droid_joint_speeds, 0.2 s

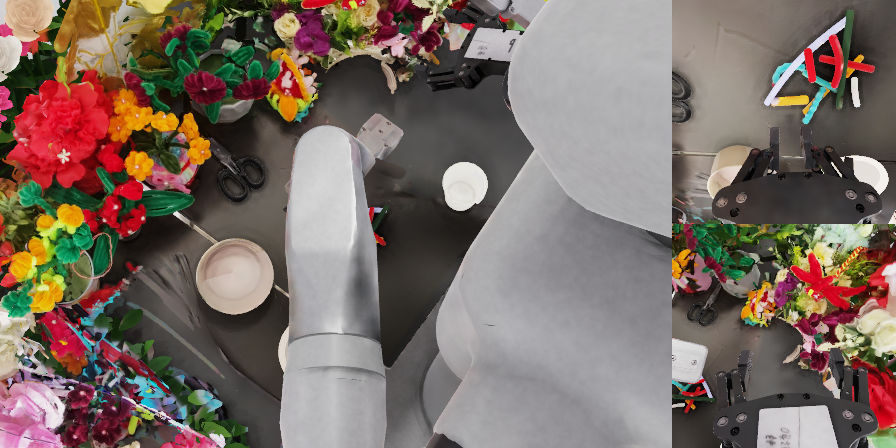R joints -57 13 1 -129 7 15 0, 268 -226 229, 82 11 -56, 15 -99 3, 70. L joints -14 7 60 -80 62 53 -71, 281 0 61, 8 -2 -100, -100 0 -8, 18. Camera 63 261 1249, 17 -23 -96, -81 -59 0

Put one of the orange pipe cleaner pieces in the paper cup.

[0.00, 0.00, 0.00, 0.00, 0.00, 0.00, 0.00, 0.00, -0.25, -0.01, 0.26, 0.21, -0.36, -0.09, 0.06, 0.75]
